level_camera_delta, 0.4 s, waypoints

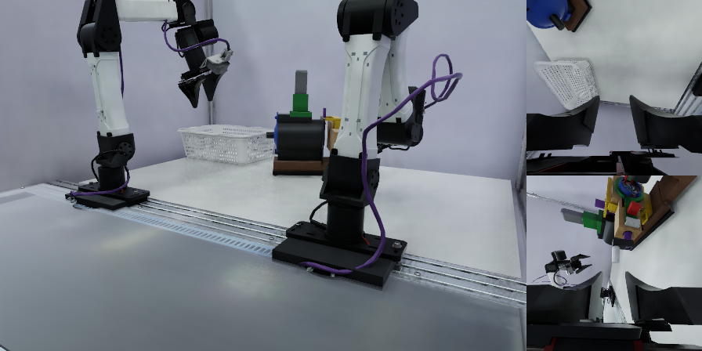R 228 128 978, -31 8 95, 29 96 1, 46. L -180 44 1151, 35 94 6, -59 27 -76, 61. Camera 284, 0 23 97, 100 0 0

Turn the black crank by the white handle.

R486503504497504498501 L500500500500500500501
